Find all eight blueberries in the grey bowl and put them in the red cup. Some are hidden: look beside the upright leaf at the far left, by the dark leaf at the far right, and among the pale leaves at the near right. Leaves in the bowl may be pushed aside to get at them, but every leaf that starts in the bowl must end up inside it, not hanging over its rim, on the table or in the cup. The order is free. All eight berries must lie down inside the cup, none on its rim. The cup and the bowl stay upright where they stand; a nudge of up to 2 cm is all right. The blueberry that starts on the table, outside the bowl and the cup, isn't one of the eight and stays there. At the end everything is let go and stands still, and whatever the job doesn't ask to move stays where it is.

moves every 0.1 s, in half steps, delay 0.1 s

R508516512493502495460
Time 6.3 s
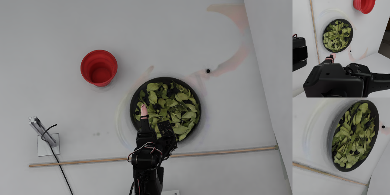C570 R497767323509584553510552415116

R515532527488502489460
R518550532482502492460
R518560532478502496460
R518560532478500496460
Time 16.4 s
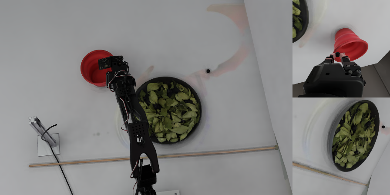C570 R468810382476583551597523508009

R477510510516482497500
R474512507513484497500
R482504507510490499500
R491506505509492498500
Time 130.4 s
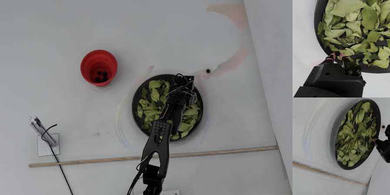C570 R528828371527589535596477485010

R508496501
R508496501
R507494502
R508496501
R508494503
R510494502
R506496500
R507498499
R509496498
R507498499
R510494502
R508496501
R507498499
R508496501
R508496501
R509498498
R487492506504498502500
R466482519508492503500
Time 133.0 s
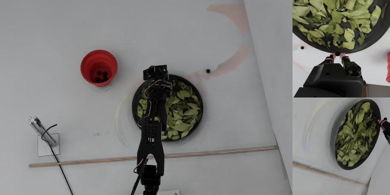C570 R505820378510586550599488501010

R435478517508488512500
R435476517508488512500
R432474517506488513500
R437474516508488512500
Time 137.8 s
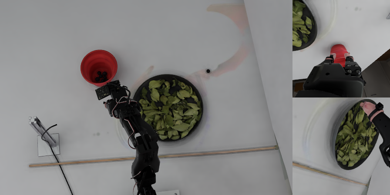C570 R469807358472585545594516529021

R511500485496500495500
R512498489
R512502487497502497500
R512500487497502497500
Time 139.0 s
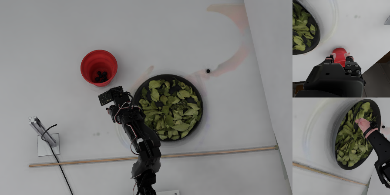C570 R472807354473586544595516528021

R506500500
R506502500
R507502499
R506500500
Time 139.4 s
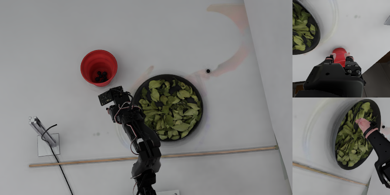C570 R472807354473586544595516528021

R506500500
R506502498
R504500499
R506502500
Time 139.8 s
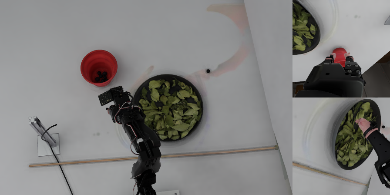C570 R472807354473586544595516528021

R506502498
R507500499
R506500500
R506500500
R504500499
R507502499
R504502499
R504500499
R507500499
done
